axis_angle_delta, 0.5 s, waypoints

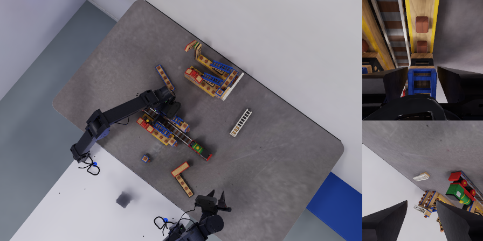R 272 -331 183, 81 12 -57, -47 72 -51, 44. L 427 66 54, 1 -50 -86, 100 0 1, 44. Camera 296 -116 1526, 10 9 -99, 61 -79 -1

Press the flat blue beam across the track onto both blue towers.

right position: 0.0 0.0 0.0; rotation: 0.85 0.18 -0.50 0.1; gripper: 4.4
left position: -0.1 1.0 2.3; rotation: 0.14 0.58 0.81 0.2; gripper: 4.5
